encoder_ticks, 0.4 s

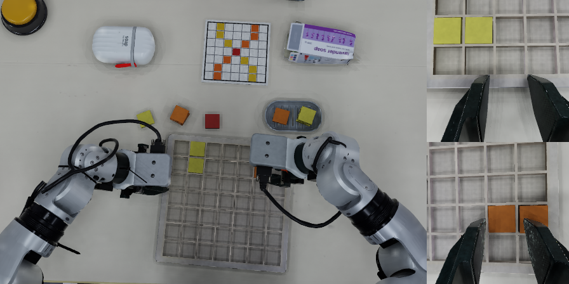R joints -39 -42 36 -11 0 51 69, 250 -73 22, -3 51 -86, 99 -10 -9, 34. L joints -35 58 -41 -4 -12 15 -64, 235 104 18, -6 -60 -80, -100 10 0, 34. Camera 141 3 864, 18 2 -98, -1 -100 -2
1606,1572,2458,1922,2046,2630,2831,34,1654,2709,1587,1999,1908,2218,1316,34

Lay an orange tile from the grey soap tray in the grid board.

1789,1461,2328,1788,2087,2534,2809,34,1647,2719,1590,1978,1902,2250,1312,34
